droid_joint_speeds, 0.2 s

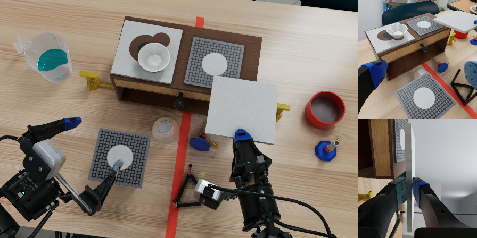R joints -14 39 -37 100 -63 -20 -19, 286 -103 188, 93 33 -14, 14 1 99, 6. L joints 46 -33 -9 120 -22 -25 -6, 224 125 235, 79 -57 -23, -58 -81 0, 94. Camera 66 -31 899, 31 5 -95, 16 -99 0

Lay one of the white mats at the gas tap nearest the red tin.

[-0.98, 1.26, 0.49, 0.68, 1.06, -0.13, 0.07, 1.00, 0.00, 0.00, 0.00, 0.00, 0.00, 0.00, 0.00, 0.00]
